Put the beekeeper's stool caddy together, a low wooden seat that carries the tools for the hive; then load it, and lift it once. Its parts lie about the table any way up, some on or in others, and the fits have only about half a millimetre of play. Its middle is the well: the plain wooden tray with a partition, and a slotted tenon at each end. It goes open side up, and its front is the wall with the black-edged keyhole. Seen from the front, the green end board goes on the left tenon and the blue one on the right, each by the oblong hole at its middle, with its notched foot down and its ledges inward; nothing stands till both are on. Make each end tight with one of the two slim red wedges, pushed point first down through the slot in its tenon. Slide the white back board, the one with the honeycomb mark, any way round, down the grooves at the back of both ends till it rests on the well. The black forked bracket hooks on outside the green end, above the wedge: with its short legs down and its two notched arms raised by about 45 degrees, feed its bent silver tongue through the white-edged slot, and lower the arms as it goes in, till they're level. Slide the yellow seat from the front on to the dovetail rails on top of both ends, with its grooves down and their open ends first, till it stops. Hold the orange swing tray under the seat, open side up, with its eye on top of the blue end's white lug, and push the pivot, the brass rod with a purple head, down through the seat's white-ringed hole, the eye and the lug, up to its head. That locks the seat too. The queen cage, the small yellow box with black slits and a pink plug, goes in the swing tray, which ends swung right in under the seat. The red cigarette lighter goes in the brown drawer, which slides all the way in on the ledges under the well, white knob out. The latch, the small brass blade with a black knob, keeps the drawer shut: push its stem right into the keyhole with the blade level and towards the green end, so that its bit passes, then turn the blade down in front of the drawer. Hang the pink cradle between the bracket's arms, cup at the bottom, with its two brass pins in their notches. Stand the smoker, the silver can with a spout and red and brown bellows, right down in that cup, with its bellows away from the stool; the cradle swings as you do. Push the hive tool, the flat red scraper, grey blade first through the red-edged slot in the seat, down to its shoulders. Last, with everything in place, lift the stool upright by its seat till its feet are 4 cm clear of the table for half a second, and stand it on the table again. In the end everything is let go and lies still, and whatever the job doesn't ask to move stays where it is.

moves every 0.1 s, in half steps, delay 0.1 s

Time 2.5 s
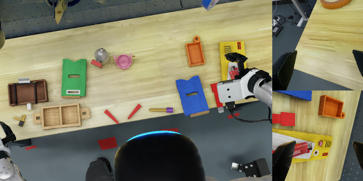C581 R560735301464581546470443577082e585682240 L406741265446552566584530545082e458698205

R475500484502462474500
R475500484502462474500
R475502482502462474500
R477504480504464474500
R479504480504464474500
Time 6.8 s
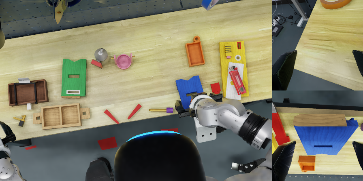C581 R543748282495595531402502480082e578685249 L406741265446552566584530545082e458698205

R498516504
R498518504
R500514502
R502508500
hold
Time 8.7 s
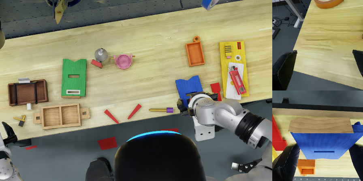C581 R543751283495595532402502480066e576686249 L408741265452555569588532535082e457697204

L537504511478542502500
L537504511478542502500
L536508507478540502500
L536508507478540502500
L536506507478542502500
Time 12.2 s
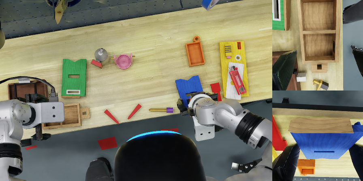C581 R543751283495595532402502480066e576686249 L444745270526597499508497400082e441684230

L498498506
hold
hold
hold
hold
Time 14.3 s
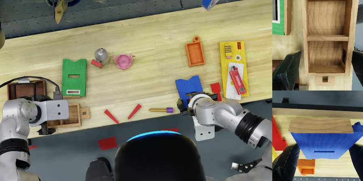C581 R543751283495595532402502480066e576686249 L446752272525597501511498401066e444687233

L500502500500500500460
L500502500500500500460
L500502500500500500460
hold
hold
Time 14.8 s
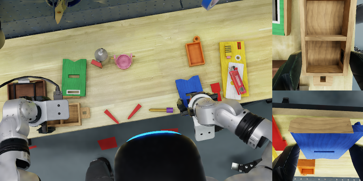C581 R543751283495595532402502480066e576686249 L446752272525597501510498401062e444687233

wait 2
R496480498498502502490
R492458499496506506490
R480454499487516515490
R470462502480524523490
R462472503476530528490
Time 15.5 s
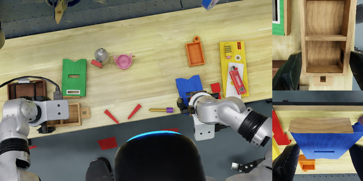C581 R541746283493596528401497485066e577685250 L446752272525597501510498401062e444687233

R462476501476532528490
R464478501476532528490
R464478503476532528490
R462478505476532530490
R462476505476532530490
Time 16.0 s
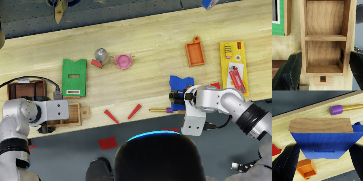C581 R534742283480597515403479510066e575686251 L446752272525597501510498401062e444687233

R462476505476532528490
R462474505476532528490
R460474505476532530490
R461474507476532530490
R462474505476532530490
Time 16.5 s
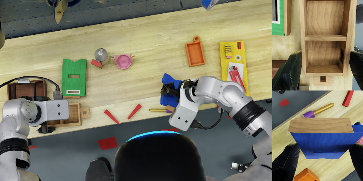C581 R526738283464593504414465537066e573688252 L446752272525597501510498401062e444687233

R462474505476532528490
R462474505476532530490
R462474505476530530490
R464474505476530530490
R462474505476532530490
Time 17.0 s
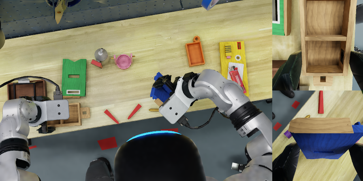C581 R518734284447585499433459562066e570690251 L446752272525597501510498401062e444687233

R462474505476532530490 L502480502
R462472505476532530490 L504460504
R464470505478530528490 L521440514506502498490
R464470505478528528490 L536430523512502499490
R472476504484520521490 L535446521510502499490
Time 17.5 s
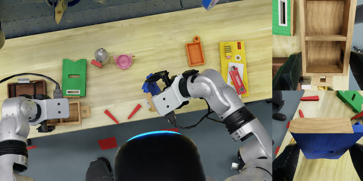C581 R510730285431572500460462584066e567694248 L448745273525597503509501400062e442686231

R474476504486518521490 L540448525510502499490
R474476504486518521490 L546450527512504499490
R472476504486518523490 L550446532514504499490
R472476504486518523490 L554448536516506499490
R472476504486518521490 L554456536516504501490
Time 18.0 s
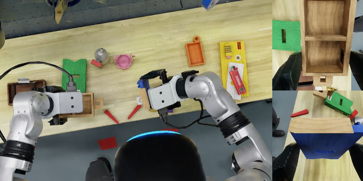C581 R506728286424565503476468591066e565696246 L457736278526596509507508401062e441685230

R474476504489516519490 L552462532514506501490e502496522
R480478503491512515490 L539474521510504501490e499492518
R482480503493510516490 L531482516508504501490
R480480501493510516490 L531488512506502498490
R480482501493510514490 L527488516508502499490
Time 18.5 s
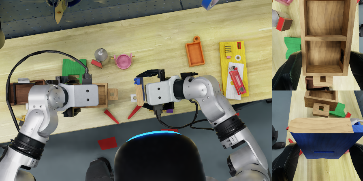C581 R503726287419558507489474596066e563697244 L466731283526595516504516401062e442685234

R482482501495508512490 L523488516508502501490
R484482501497504512490 L517488513506502500490
R486482499497504512490 L517488513506502500490
R486484499495504512490 L515490511506502500490
R486484499495504510490 L517490511506502500490
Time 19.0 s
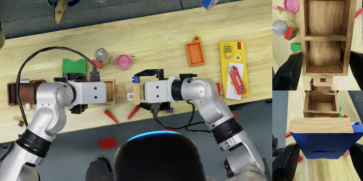C581 R501725287417555510496477597066e561698243 L471730285526595519503519402062e444686236

R486484499497502510490 L513490511506502500490e499492510
R488484499499500508490 L509492509e497492508
R488486499501500508490 L506494504
R490486499502500506490 L504494502
R490486497502498506490 L502492504
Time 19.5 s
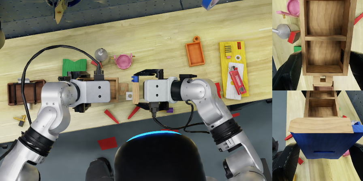C581 R501725288416553511500479598066e561699243 L472729286526594521502521402062e444685237

R490486497502498506490 L502492504
R492490497 L502492504
R494492498 L502492504
R498496500 L500494504
hold
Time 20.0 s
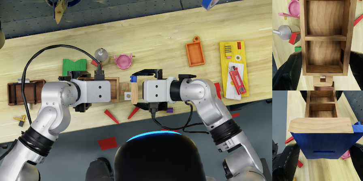C581 R500723287415551511500479598066e560699243 L473729287526594521502522402062e444685237

hold
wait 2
L506502498
L512504499498500500490
L512504499
L510506499
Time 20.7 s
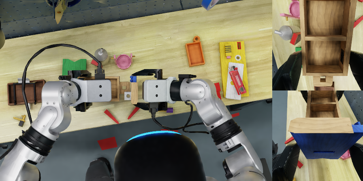C581 R500723287415551511500479598066e560699243 L474728287527594521502521402062e444685238

L502506498
L504504498
hold
hold
hold
hold
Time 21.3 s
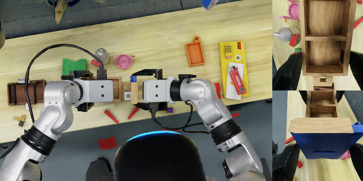C581 R500723287415551511500479598066e560699243 L474729287526594521502521402062e445686238

hold
L504502500500502498490
L508502501
L510502501
L510502499
L510500501
L514498503
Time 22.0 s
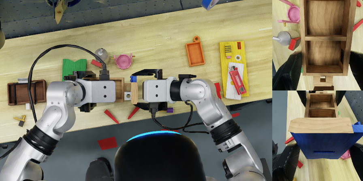C581 R500723287415551511500479598066e560699243 L476729287527594520502521402062e445687239

L516498501
L516498499
L512498501
L512498501
L514500501
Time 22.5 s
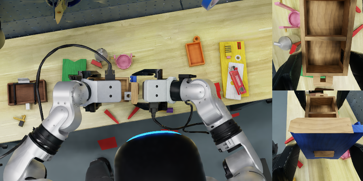C581 R500723287415551511500479598066e560699243 L479729287527594520502521402062e447687240

L512498501
L514498501
L514498501
L512498501
L506498500e497492508
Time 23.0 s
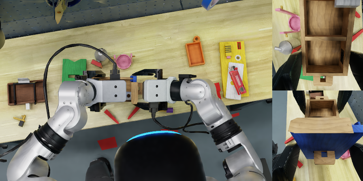C581 R500723287415551511500479598066e561699243 L482729287527594520502521402062e448688241

L506498500e496492506
L504500498
L504500498
hold
hold
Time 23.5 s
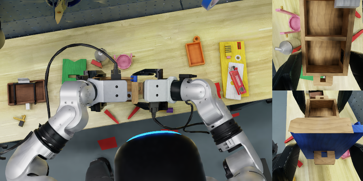C581 R500723287415551511500479598066e561699243 L482729287526594521502521402062e448687242

hold
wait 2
L500500500
L496500500500500502490
L496502500500500502514
L496502500500500502511
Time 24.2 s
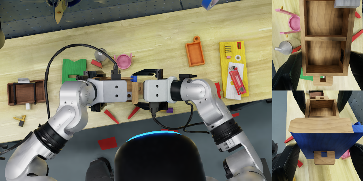C581 R500723287415551511499479598066e561699243 L482729287527594521502521402062e447687242

L496502502500498502510
L494502502
L494502502
L492502501
L494500502
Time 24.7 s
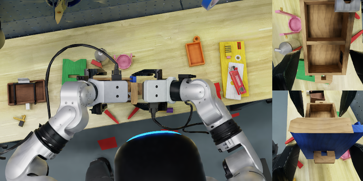C581 R500723287414551510499479598066e560699243 L483729287527594520501521402072e448687242

L494500502
L494500502
L496500500
hold
hold
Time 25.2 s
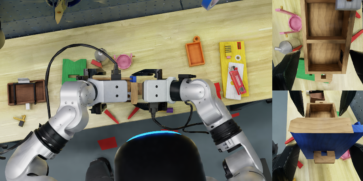C581 R500723287414551511499479598066e561699243 L482729287526594521502521402072e447687242

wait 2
R530498506492502499490 L492480495
R559498512484502501490 L487458491
R551498510484502501490 L490462493
R549496512484502505490 L496448496502510500500
R553494512482502505490 L494436498502518504500
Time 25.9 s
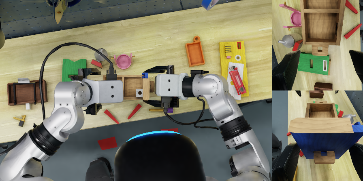C581 R507723289415552508501486599066e564697244 L479724286525595521501521402072e445684242

R565496515482504503490 L490426499502520506500
R567494515480504503490 L492428495501530508500e475436514
R571494515480504503490 L488428497503536512500e473426512
R551496514486504503490 L484436493501544514500
R526498506494502504490 L491450489499546512500
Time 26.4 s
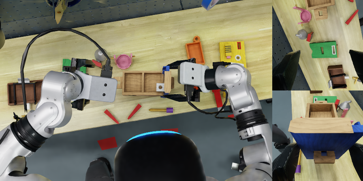C581 R520722292414552503503499600066e568694246 L475707287520596521481525405072e440672244

R506498500 L484462493501544514505
R504496502 L482464501505544514505
R504498502e512490503 L480476503505544514500e490458495
R504498502e514490505 L480482503505544514500e492458493
L480502497501542514500
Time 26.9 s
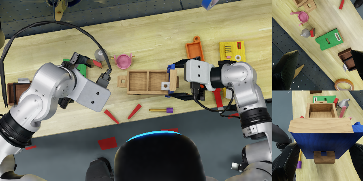C581 R523722293414551502503501600066e569693247 L470699288514597518447523418076e438664244

L484516495501544512500
L480524501503544514500
L476532504505544516500
L478546502505542516505e500496500
L478556502505544514505e500498500
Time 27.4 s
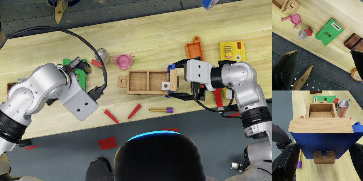C581 R522722293414550502503501600066e570692248 L466702288508598518421517441077e438662243

L476570500505544516500
L476580500503544516500
L480584499503540514500
L480584501503536514500
Re510492503 L482570501503528510500
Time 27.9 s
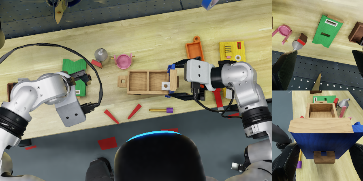C581 R522722293414551502503501600066e571692248 L461719289502598521404508472081e438665244

Re510492503 L484570501503526510500
L484574501503524510500
R496500498 L486576499503524510500
L486558499501518508500
L488548499500512506500
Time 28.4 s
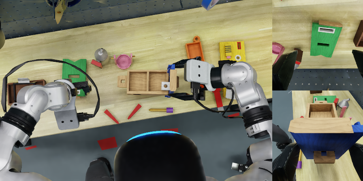C581 R522722293414551502503501600066e571691248 L459733290500597523401502490081e440671245

L492542497500508504500
L492540495500506502500
L492534497500504502500
L496528500500504500500
L496524498498504500500
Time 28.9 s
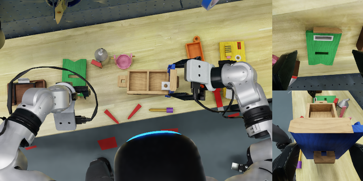C581 R522722293414550502503501600066e572691248 L458740290499597525400499497081e442674246

L496522496
L496522496498502502500
L498522496
L498518496498502500500
L498512494
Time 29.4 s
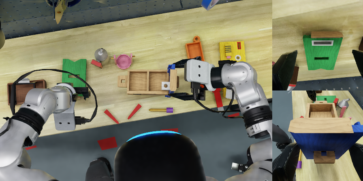C581 R522722293414551502503501600066e572691248 L457744291498597525400498499081e443676247

L498508494
L500506496
L500506496
L500504496
L502504496
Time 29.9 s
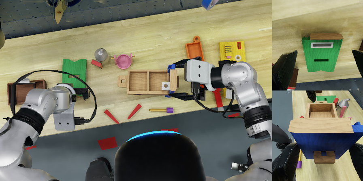C581 R523722293414551502503501600066e572691248 L457745290498597525400498500081e443676247

L500502496
hold
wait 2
L502506502
L502512504
L500516506502500500500
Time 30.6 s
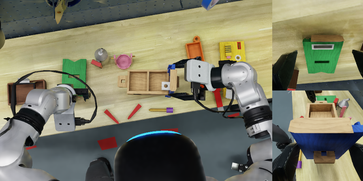C581 R523722293414551502503501600066e572691248 L457746290499597524400499500081e444677247

L497514508
L497516508
L499516508504500502500
L498512506
L498512506
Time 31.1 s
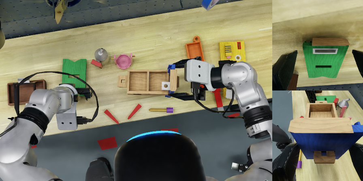C581 R523722293414551502503501600066e572691248 L458749291499597525400500499081e446679248

L500514506
L498516506
L496516506
L496514506
L498508504
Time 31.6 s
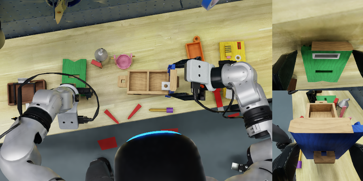C581 R523722293414551502503501600066e572691248 L458752292499597526400500499081e447680249

L496502504
L498500502500502500460
L498502502500502500460
L500502500500502500460
L502502500500502502460
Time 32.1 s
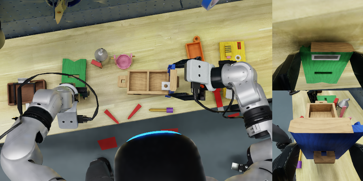C581 R523722293414551502503501600066e572691248 L457753292499597526400500499066e448681249

L502500500500502502460
L502502500500502502460
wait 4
R489500487508490501490 L500478502500500500490
R480498474516478501490 L498456502498498498490
R472498466524468500490 L508436497493490485490
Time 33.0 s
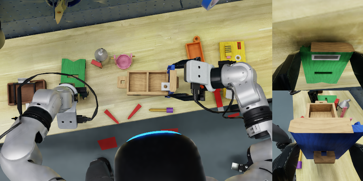C581 R522721292413550501501499600066e572691248 L457752292498597525400499499066e447680249

R469500464526466500490 L518428497488482477490
R469502462526466500490 L525434492484478469490
R469502460526466500490 L527440490482476467490
R480502472518476499490 L525446490482476465490
R487502483508486501490 L523448492482476465490
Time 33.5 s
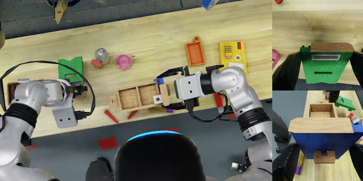C581 R516721284414550491478481596066e571692247 L459740290512598516402515484066e443674248

R494502494 L521450491482474467490
R496504496 L521452491482474467490
R498502498 L523454492482474465490
Re506494504 L523454494482474465490
Re506492504 L521456493484474465490
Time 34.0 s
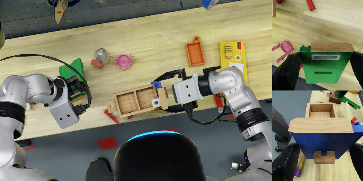C581 R515721283414550488474479594066e571692247 L463731286535593505415534460066e442671248

L521458493484476465490
R498498502 L521462491482476465490
L521464489480476467490
L521464491482474467490
L519466493482474465490
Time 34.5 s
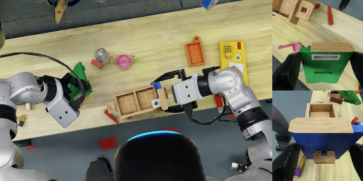C581 R515721283414550488474479594066e571692248 L467726283554584500431544443066e441670247

L519470491482474465490
L519472491482474465490
L521474491482474465490
L519476493482474467490
L519478493482474467490
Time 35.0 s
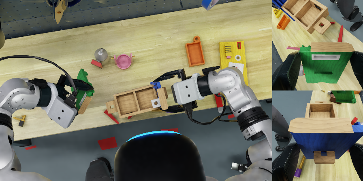C581 R515721283414550488474479594066e571691248 L472721279574567501458548423066e440672244

L517480493482474467490
L517482493482474465490
L516482495482474467490
L516484495482474467490
L517488493482474467490
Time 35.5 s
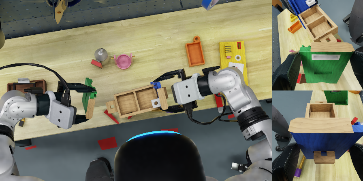C581 R515721283414550488474479594066e571691248 L477719276587548508484542411066e439675240

L514490495482472467490
L516492495484472467490
L516494495484474467490
L516496495486478469490
L512496499490484477490
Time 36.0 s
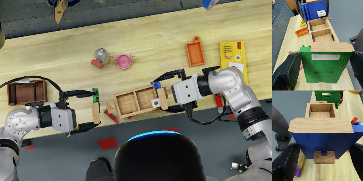C581 R515721283414550488474479594066e571691248 L480720274593531518508531405066e439678236

L508498499491486481490
L508502499491486481490
L508506497491484479490
L506504498493486483490
L500502498497492492490
